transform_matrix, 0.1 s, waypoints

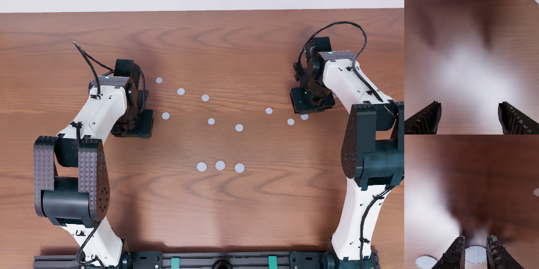R 415 -230 13, 0 1 -100, 15 -99 -1, 19. L 336 229 54, -2 0 -100, -7 -100 0, 38. Camera 30 25 906, 33 4 -94, 0 -100 -4
right matrix: 0.988 0.152 -0.005 0.415 0.152 -0.988 0.008 -0.230 -0.003 -0.009 -1.000 0.013; gripper: 0.019
left matrix: 0.997 -0.069 -0.023 0.336 -0.069 -0.998 0.002 0.229 -0.023 0.000 -1.000 0.054; gripper: 0.038

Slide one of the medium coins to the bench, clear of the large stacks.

right matrix: 0.987 -0.161 -0.022 0.391 -0.161 -0.987 0.005 -0.240 -0.022 -0.001 -1.000 0.014; gripper: 0.018
left matrix: 0.997 -0.070 -0.022 0.335 -0.070 -0.998 0.003 0.229 -0.022 -0.002 -1.000 0.054; gripper: 0.039
